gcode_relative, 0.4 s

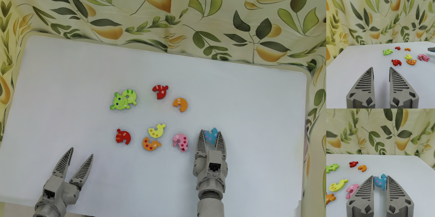R 486 -190 59, 84 0 -54, 0 -100 0, 48. L 373 216 74, 85 -18 -49, -20 -98 0, 59. Camera 227 -64 1247, 27 3 -96, 11 -99 0

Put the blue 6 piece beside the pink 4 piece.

T1 G91 G1 X-22.5 Y-7.3 Z-23.5 A0.0 B-0.1 C0.0 S28.3
T2 G91 G1 X0.0 Y0.0 Z0.0 A0.0 B0.0 C0.0 S60.6
